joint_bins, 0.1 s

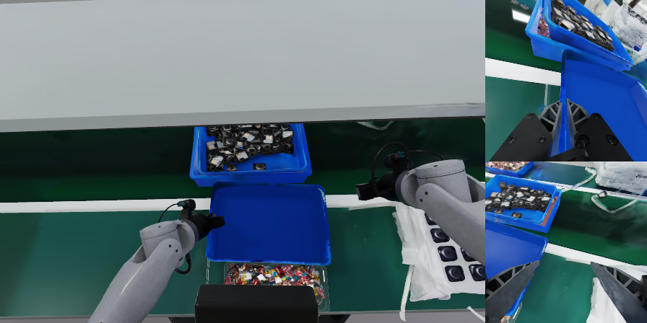R joints -58 -10 47 -113 94 46 -20, 457 -294 197, 55 16 -82, 27 -96 0, 82. L joints 95 -60 -70 -111 -72 38 33, 433 117 62, 64 -31 -70, -1 -92 40, 5. Camera -17 1 939, 59 4 -80, 2 -100 -3

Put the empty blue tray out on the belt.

128 128 128 128 128 128 128 254 127 127 123 119 119 136 140 0
